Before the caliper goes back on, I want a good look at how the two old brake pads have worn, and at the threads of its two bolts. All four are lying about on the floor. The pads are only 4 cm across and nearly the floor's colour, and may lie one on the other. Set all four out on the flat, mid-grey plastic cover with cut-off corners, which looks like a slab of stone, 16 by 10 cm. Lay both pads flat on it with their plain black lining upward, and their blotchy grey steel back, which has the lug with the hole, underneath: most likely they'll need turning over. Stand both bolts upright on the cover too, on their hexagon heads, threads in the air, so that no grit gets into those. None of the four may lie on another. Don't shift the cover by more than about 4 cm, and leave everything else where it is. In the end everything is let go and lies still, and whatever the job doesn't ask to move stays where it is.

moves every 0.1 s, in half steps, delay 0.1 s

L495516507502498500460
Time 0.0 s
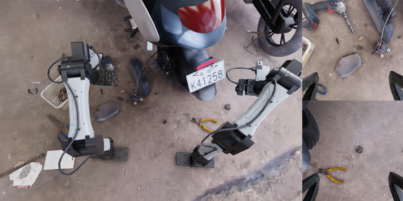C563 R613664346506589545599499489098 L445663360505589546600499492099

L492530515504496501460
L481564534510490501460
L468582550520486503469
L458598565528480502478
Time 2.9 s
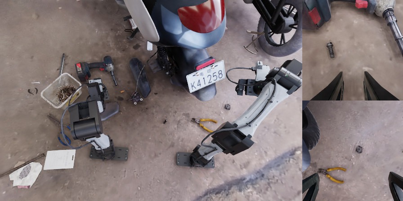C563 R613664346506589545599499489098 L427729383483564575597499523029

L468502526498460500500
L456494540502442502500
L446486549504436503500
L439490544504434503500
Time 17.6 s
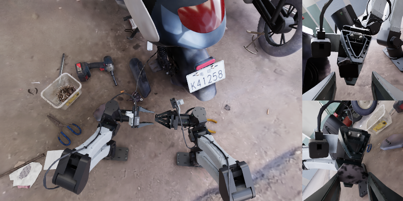C563 R510687320400501508506577563040 L508686321600501493493544411051

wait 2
L504500503
L508500503498500502500
L514496504496500501500
L519492507
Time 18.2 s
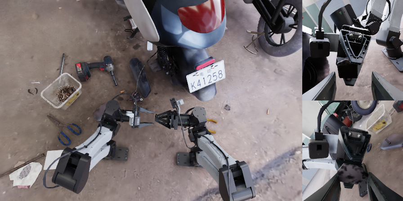C563 R510687320400501508506578563040 L509687321600501492492543410051

L519488511498498500500
L516486512
L508486511
L505484509
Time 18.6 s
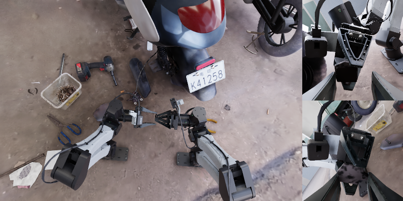C563 R510687320400501508506578563040 L511688321600502491491540409051

L503486508503498496495
L503484507503500496495
L503484507501500496490
L501486504502500498490
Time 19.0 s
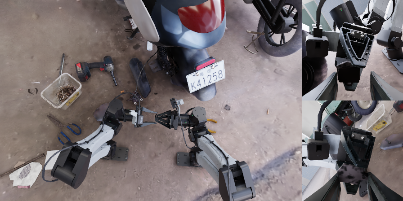C563 R510687320400501508506578563040 L511687322600502492492541409045

L500490502500500498490
L500496500500500500490
L500500500498500500490
L500502500500500500490
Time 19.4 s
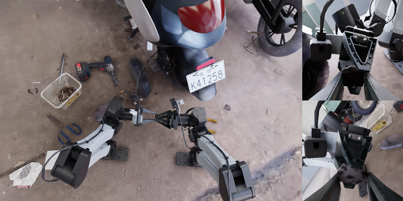C563 R510687320400501508506578563040 L512685322600501492492542409030

L500502500500500500490
L500502500500500500495
L500502500500500500495
R500500498500500500517 L500502500500500500495
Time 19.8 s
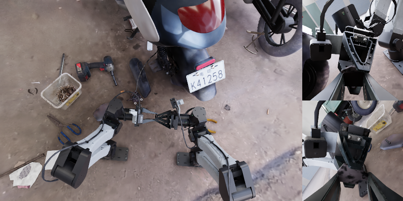C563 R510687320400501508506578563040 L512685322600501492492542409029

R500500498500500500517 L500502500500500500505
R498500498500500500511
hold
hold
